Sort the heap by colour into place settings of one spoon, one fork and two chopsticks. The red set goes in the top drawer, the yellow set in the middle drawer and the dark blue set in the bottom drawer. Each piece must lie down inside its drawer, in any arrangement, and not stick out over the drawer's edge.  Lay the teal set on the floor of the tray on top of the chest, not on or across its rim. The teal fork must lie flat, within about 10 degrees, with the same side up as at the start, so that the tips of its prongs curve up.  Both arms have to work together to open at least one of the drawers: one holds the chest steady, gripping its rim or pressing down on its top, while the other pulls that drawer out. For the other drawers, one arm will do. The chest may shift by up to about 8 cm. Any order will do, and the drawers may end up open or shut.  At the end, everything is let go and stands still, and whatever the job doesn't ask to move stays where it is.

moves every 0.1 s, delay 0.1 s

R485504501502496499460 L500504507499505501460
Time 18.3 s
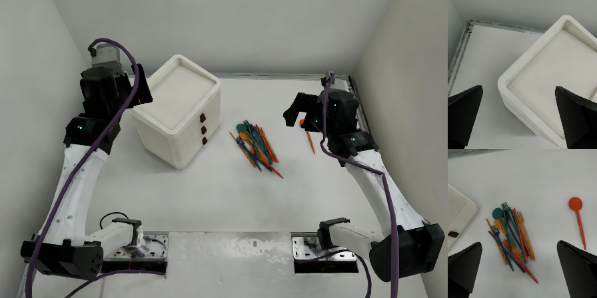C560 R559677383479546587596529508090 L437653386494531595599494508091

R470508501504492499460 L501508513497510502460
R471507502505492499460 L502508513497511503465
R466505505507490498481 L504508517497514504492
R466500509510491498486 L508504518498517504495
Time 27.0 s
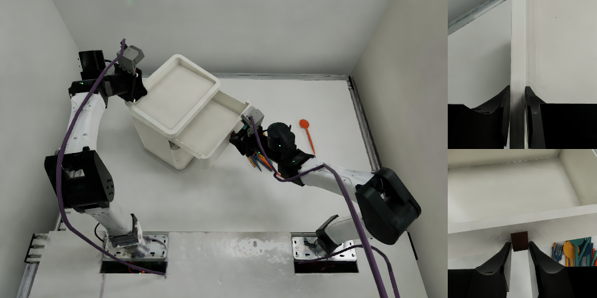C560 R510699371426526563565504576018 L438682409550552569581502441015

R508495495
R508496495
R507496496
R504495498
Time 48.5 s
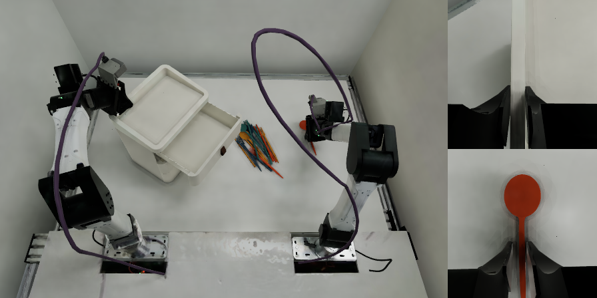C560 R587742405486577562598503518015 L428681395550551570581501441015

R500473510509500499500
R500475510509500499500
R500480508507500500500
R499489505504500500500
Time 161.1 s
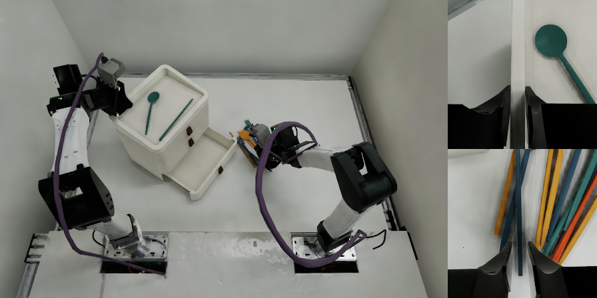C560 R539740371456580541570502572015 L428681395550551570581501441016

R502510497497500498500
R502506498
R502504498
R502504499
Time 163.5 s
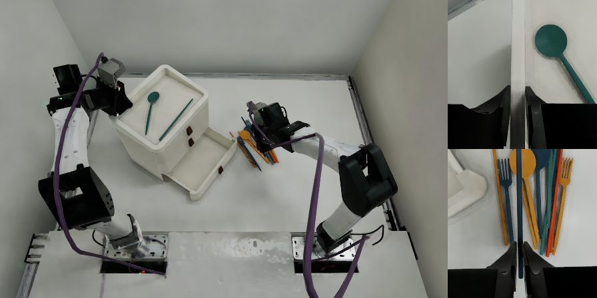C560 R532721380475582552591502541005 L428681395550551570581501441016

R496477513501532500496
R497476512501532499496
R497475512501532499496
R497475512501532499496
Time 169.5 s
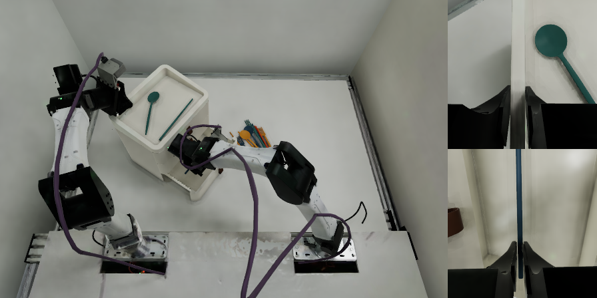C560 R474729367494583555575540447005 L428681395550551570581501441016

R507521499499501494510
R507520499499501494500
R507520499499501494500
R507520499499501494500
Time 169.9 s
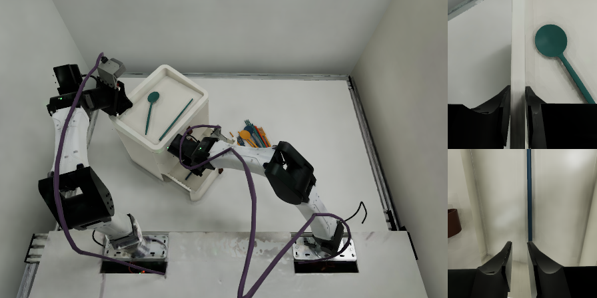C560 R474729367495584555575539447016 L428681395550551570581501441016

R507518499499501494500
R505512499499501496500
R503504499
R500498500
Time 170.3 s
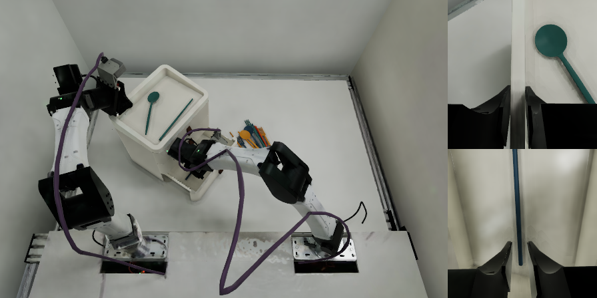C560 R476735367500585553576534445016 L428681395550551570581501441016

R499496500
R499496500
R499497500
R499497500
R499497500
R499497500
R499497500
R499497500
R499497499
R500483498500499500506
R501469497500499500506
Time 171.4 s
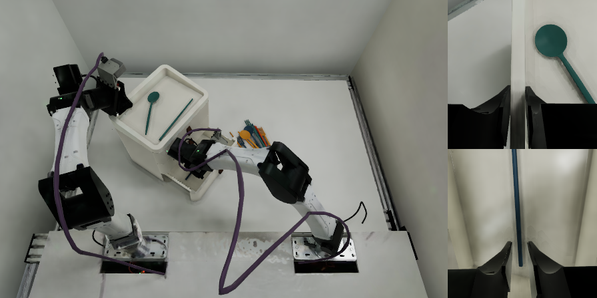C560 R476735367500585553576534445016 L428681395550551570581501441016

R504452496501498500505
R507439495
R521444497502491498500
R533455500503484495500
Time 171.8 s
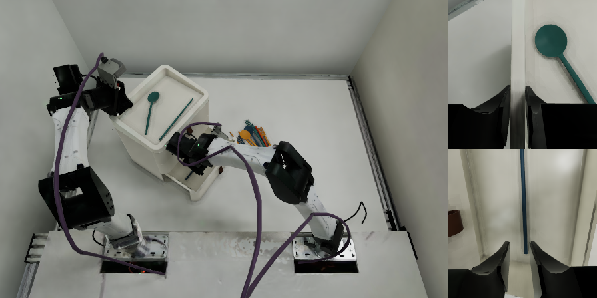C560 R477724367500584554576535446021 L428681395550551570581501441016

R544475502504478491500
R549493504503475488500
R546502509503473489492
R540503509503472490492
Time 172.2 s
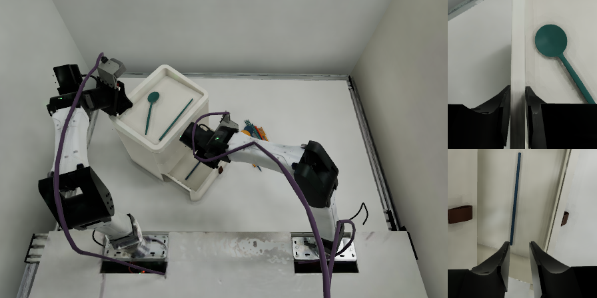C560 R489714366497582557587531460021 L428681395550551570581501441016

R536500507503470492494
R533496507504469494500
R532496507504468495500
R533497507504468495500
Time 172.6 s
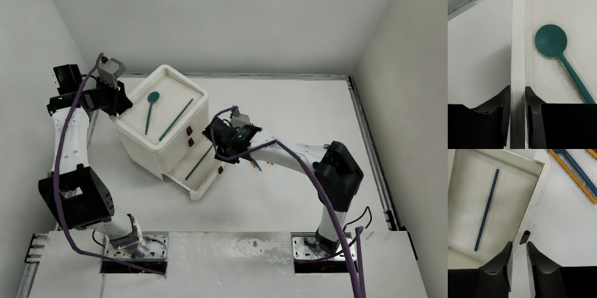C560 R503714368493582557596521482014 L428681395550551570581501441016

R532504507504468494500
R531510506505468494500
R529520505505468494500
R528527505504469494500
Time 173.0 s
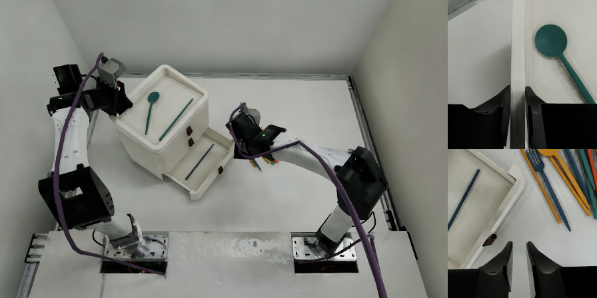C560 R516715369486581556599513506014 L428681395550551570581501441016

R517522505504474497500
R512523506504476499500
R508521506505478501500
R508522505505480501500
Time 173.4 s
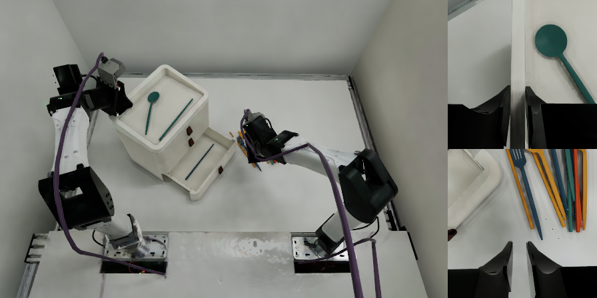C560 R526723369482583553597505525014 L428681395550551570581501441016

R506520505505482502500
R502513506505486503500
R499510506505487504500
R498509504504489504500
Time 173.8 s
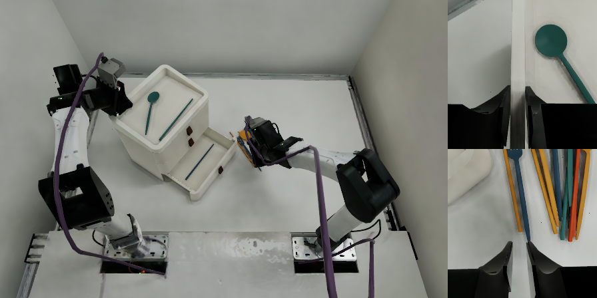C560 R531730369478582552593502537014 L428681395550551570581501441016

R499510503503490503500
R500511502502491503500
R500511501502491503500
R500513500501492503500
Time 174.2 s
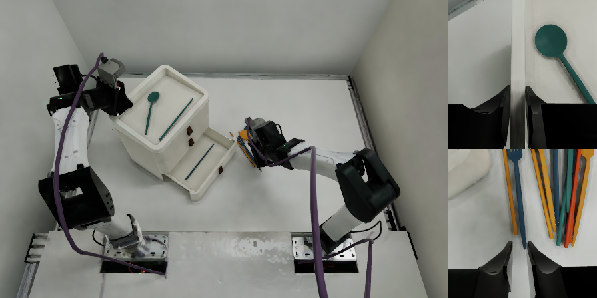C560 R532731370475581552591501542014 L428681395550551570581501441016

R500514499501492502500
R499512500501493503500
R498510500501494503500
R497510499500495503500
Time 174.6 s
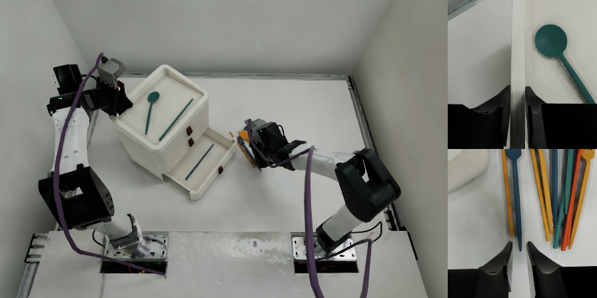C560 R533733370473581553589500545014 L428681395550551570581501441016

R496509498500495503500
R496509498499496503500
R496509498499496503500
R497508498499497502500
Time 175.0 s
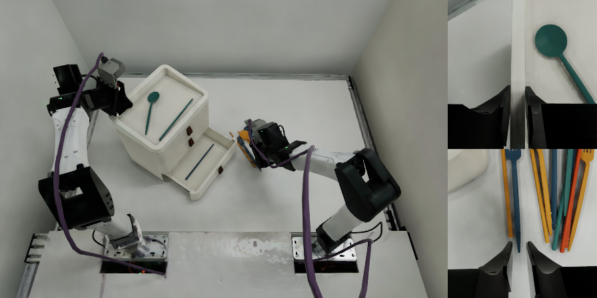C560 R533733371472580553589500546014 L428681395550551570581501441016

R498506499
R498503500
hold
hold
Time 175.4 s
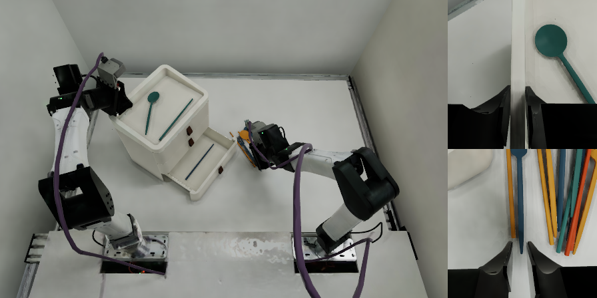C560 R533735370470580551587502549014 L428681395550551570581501441016

hold
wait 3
R503507498497500499500
R505512498496500497500
R505513497495500497500
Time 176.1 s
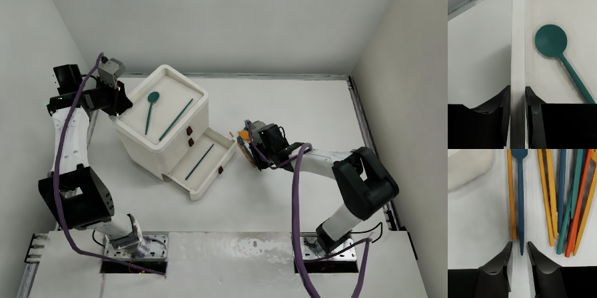C560 R533735370470581551587502548014 L428681395550551570581501441016

R503511497496499497500
R502508497497499498500
R501504498
R501505497497499499500
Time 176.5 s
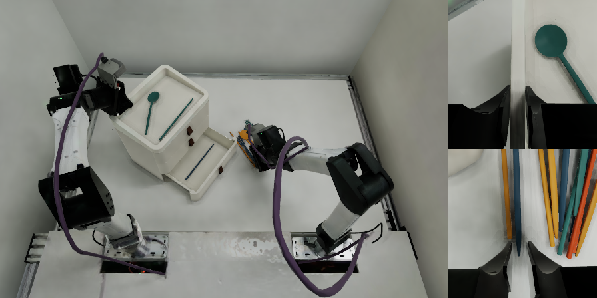C560 R534739370472583548588501548014 L428681395550551570581501441016

R501506497497500499500
R501506497
R501506497497500498500
R501506497497500498500
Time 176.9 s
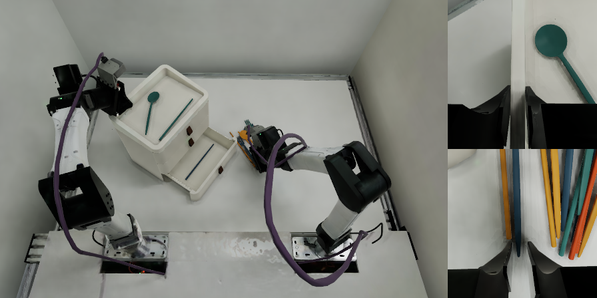C560 R535741369473584546587501548014 L428681395550551570581501441016

R501505497
R500503498
R500503497
R500503497
R500503497
R501503498
R501503498
R501503498
R501503498
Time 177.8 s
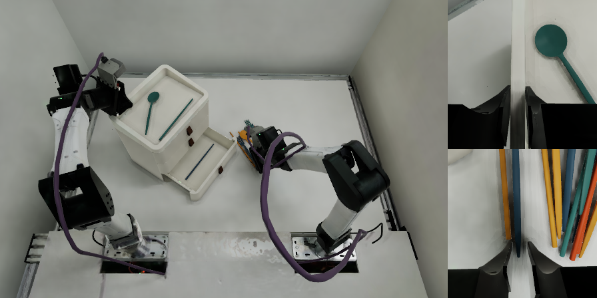C560 R535742369473585546587501548014 L428681395550551570581501441016

R501503497
R502503497
R502503496
R503503497
R502503496
R502503496498500499486
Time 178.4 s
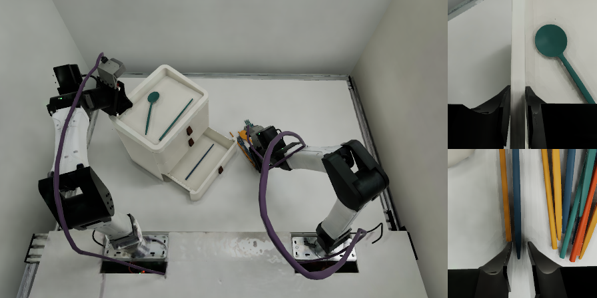C560 R535742369473585546587501548014 L428681395550551570581501441016

R502503496498500499486
R502503496498500500492
R502503496
R501503496
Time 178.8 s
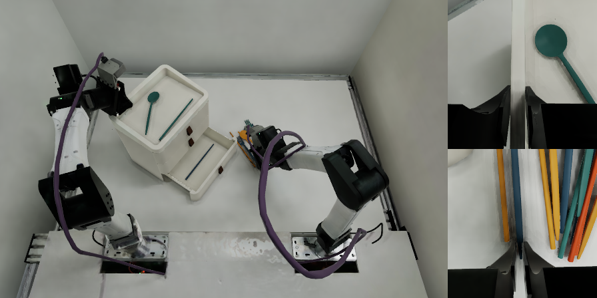C560 R535742370474585546588501548005 L428681395550551570581501441016

R501503495
R500494497499499500496
R499486498500499501496
R499472500500501501496
R498459501501503501496
R493449509502510502496
R487441520505517503496
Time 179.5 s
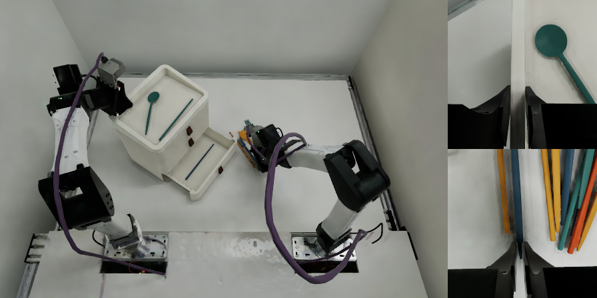C560 R536740367477588541588501547005 L428681395550551570581501441016

R481439529507524504496
R481442531507528502496
R485449529506531501496
R489457526504532499496
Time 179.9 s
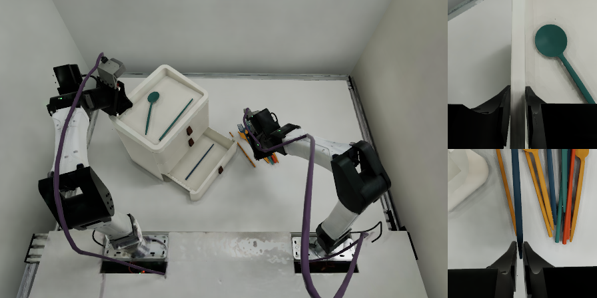C560 R530726375482587546595503531005 L428681395550551570581501441016

R491459524504533499496
R491457524504533499496
R492458522505530499496
R495462519506527499496
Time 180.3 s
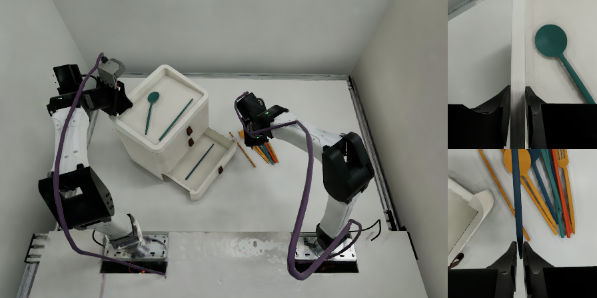C560 R524717382497588547600501505005 L428681395550551570581501441016

R501472511506519499496
R504479506506513499496
R504482505506508499496
R501482507507505500496
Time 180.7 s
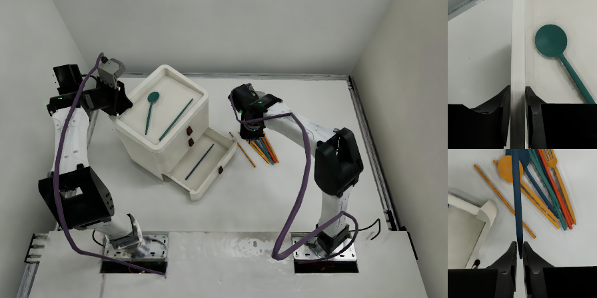C560 R523714385506589545599499488005 L428681395550551570581501441016

R499481510508503501496
R498480511509503501496
R497481511509502501496
R497483509507501502496
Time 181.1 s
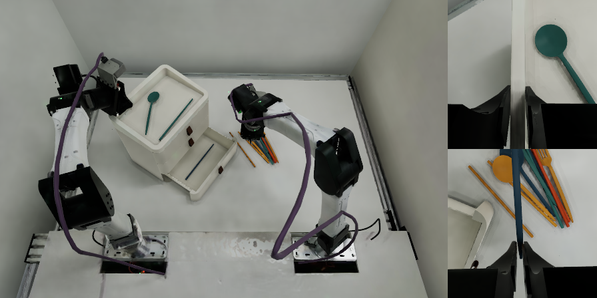C560 R524713385509588546599498485005 L428681395550551570581501441016

R498487505505500502496
R498490504504500502496
R498491503503500502496
R498492502503500502496
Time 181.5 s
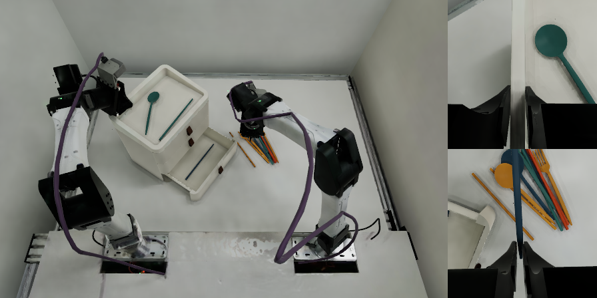C560 R524711387509587549599498485005 L428681395550551570581501441016

R498495501
R499498501
hold
R500503499
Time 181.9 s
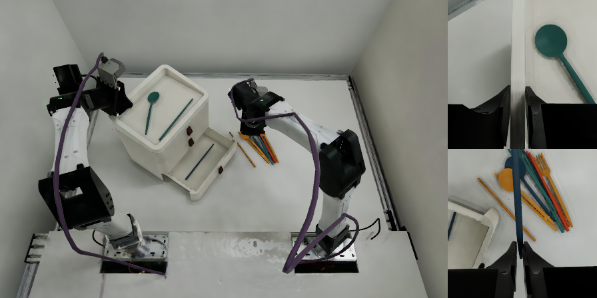C560 R524709387508585551599500485005 L428681395550551570581501441016

R500503499
R500503499
R500503499
R500503499
R500503499
R500503499
R500503499
R488504491499503503496
R476506483499505506496
R465507476499508509496
R461509472499510510496
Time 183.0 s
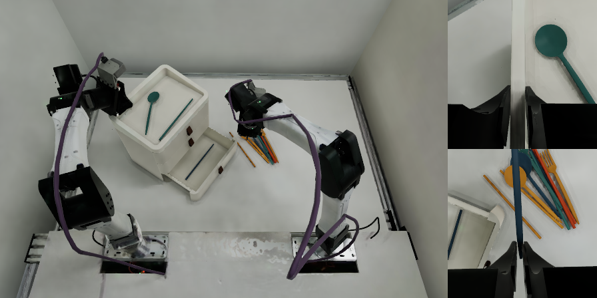C560 R519708385506585552598504483005 L428681395550551570581501441016

R465510474499512510496
R467512475499513510496
R468513476499514509496
R469515477499514508496
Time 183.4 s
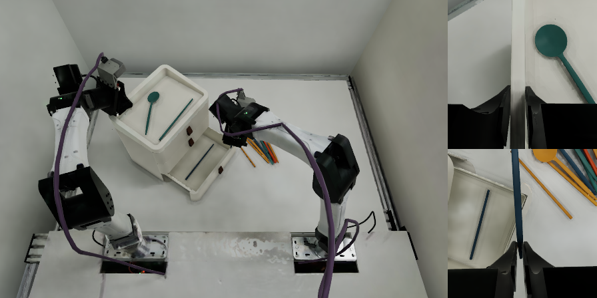C560 R506708376499585552596515476005 L428681395550551570581501441016

R468517477499514508496
R467518478498514508496
R468517480499514508496
R466516481499514509496
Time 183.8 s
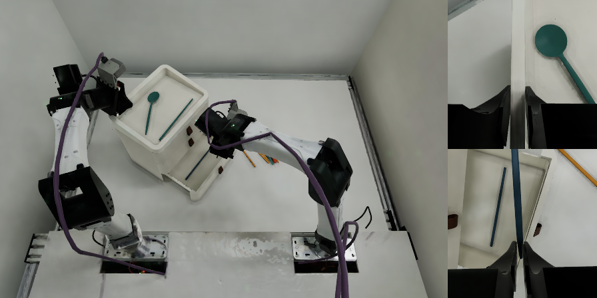C560 R496710368496586552591524467005 L428681395550551570581501441016

R464514482500514509496
R464513484501513509496
R469524489500512505496
R475533494498511501496
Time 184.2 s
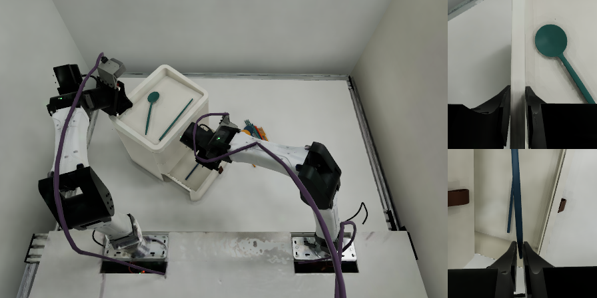C560 R485712360493585552585532459005 L428681395550551570581501441016

R485531500498508499496
R493533505498506496496
R498530506498504495496
R498528506498503494496
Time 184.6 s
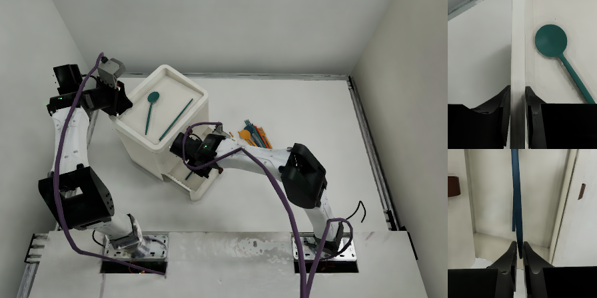C560 R479720359495586550582532453005 L428681395550551570581501441016

R498527506498502494496
R501526505498501494496
R503522504498501494496
R504519504499501494496
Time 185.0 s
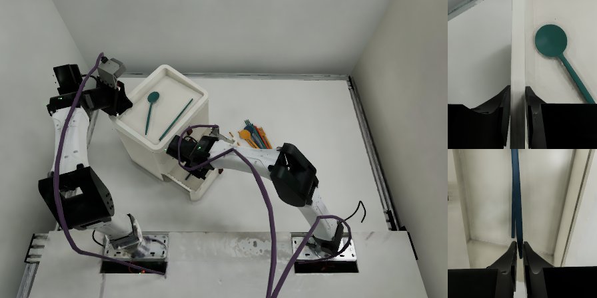C560 R477726360498587549583529451005 L428681395550551570581501441016

R503518504499501495496
R504519503498501494496
R505520503498501494496
R505519503498501494496
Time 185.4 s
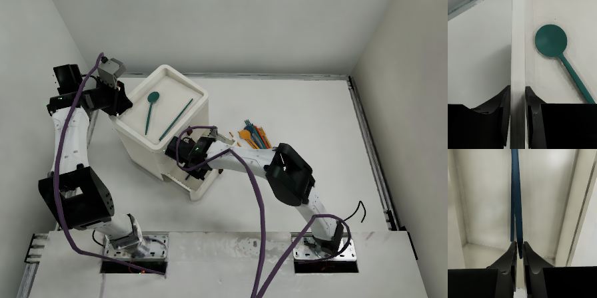C560 R476729360499588548583528451005 L428681395550551570581501441016

R507517502498501494514
R507514502499501495512
R508512502499501495510
R508511502499501495500
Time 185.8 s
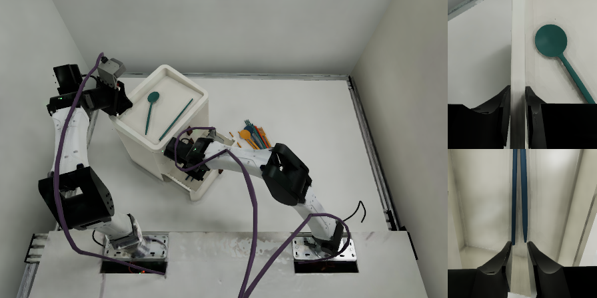C560 R476731361500588548583527451016 L428681395550551570581501441016

R508511502499501495500
R508511501499501495500
R508510501499501495500
R508507501499501496500
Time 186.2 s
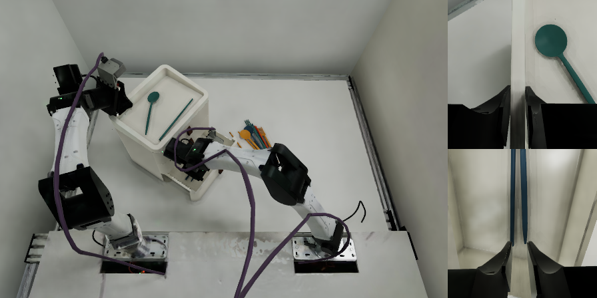C560 R476732361501588548583525451016 L428681395550551570581501441016

R506503501
R503500501
hold
hold
